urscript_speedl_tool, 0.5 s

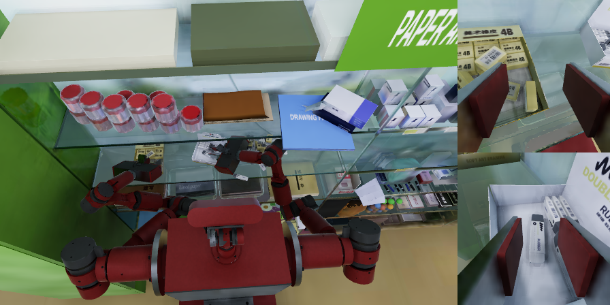R -65 999 629, -73 53 43, 44 -12 89, 28. L -310 966 562, 28 62 73, 96 -17 -22, 45. Camera 1051, 0 85 53, 100 0 0

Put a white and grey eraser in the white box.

speedl(in_tool([0.023, 0.002, -0.045, -0.01, 0.14, 0.00]), a=5) # right
rq_move(180) # right
speedl(in_tool([0.000, 0.000, 0.000, 0.00, 0.00, 0.00]), a=5) # left
rq_move(131) # left
